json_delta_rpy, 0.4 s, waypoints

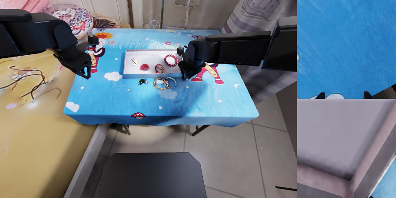R 597 -162 17, 1 0 -100, 43 -90 1, 25. L 523 262 123, 1 0 -100, -57 -82 0, 29. Base. Camera 217 26 469, 50 -1 -87, -1 -100 0

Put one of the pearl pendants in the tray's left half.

{"right": {"position": {"x": -1.1, "y": 0.2, "z": -0.8}, "rotation": {"roll": 0.0, "pitch": 0.2, "yaw": 0.1}, "grip": 0.08}, "left": {"position": {"x": 0.1, "y": 0.1, "z": -0.1}, "rotation": {"roll": 0.0, "pitch": 0.1, "yaw": 0.1}, "grip": 0.30}}
